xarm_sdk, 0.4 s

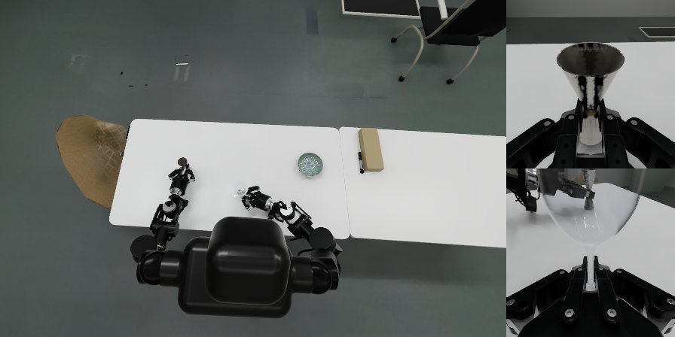R 337 23 44, 39 85 -36, 91 -41 0, 10. L 464 312 52, 94 -5 -34, -5 -100 0, 20. Camera 42 -32 1212, 34 0 -94, 4 -100 2
right.set_servo_cartesian([336.6, 23.3, 44.0, 179.5, -68.9, 66.1])
right.set_gripper_position(100)
left.set_servo_cartesian([464.3, 311.8, 51.9, 179.4, -69.9, -2.3])
left.set_gripper_position(192)

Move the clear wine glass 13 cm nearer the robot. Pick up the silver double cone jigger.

right.set_servo_cartesian([304.9, 22.8, 59.4, 180.5, -68.9, 67.5])
right.set_gripper_position(0)
left.set_servo_cartesian([460.2, 284.5, 101.8, 179.3, -70.3, -8.9])
left.set_gripper_position(0)
